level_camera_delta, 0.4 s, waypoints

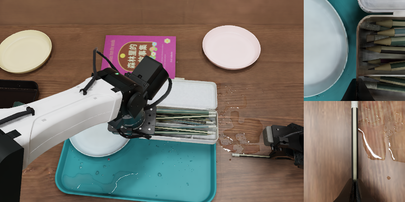R 288 714 260, -48 88 4, 8 0 100, 5. L -64 638 313, 0 97 23, 100 3 -9, 2. Camera 729, -3 85 52, 100 4 0

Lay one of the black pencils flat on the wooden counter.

R500503496499500499513 L500500500500500500498
